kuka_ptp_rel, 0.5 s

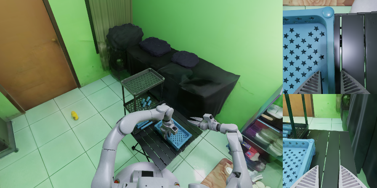R joints -36 -71 3 -88 41 -35 61, 611 -355 136, 58 62 -53, 73 -69 0, 34. L joints -62 -3 118 -69 -45 10 -68, 469 -153 69, -8 -15 -98, -68 73 -6, 33. Camera -125 59 1187, 70 2 -72, 5 -100 2

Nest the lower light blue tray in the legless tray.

R: GRIP(35.4)
L: PTP_REL {A1 -0.24, A2 0.01, A3 0.25, A4 -0.08, A5 -0.31, A6 -0.15, A7 0.11}
L: GRIP(35.2)
